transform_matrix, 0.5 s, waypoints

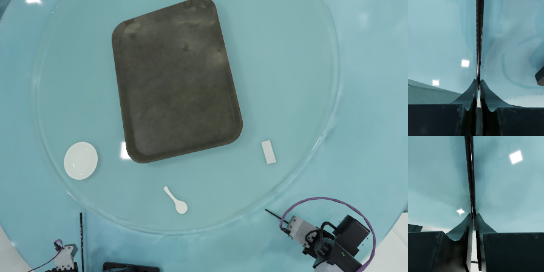R 132 -397 -12, -4 -4 -100, 88 -48 -1, 5. L -44 398 -3, 0 2 -100, 18 -98 -2, 3. Camera 304 -209 909, 17 22 -96, 4 -98 -21
right matrix: 0.482 0.875 -0.036 0.132 0.874 -0.483 -0.042 -0.397 -0.054 -0.011 -0.998 -0.012; gripper: 0.005
left matrix: 0.984 0.176 -0.003 -0.044 0.176 -0.984 0.015 0.398 0.000 -0.016 -1.000 -0.003; gripper: 0.003

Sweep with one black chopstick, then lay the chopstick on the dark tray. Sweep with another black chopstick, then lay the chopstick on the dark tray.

right matrix: 0.488 0.872 -0.029 0.132 0.871 -0.489 -0.049 -0.398 -0.056 -0.001 -0.998 -0.011; gripper: 0.000
left matrix: 0.986 0.167 -0.011 -0.046 0.167 -0.986 -0.003 0.393 -0.011 0.001 -1.000 -0.004; gripper: 0.000
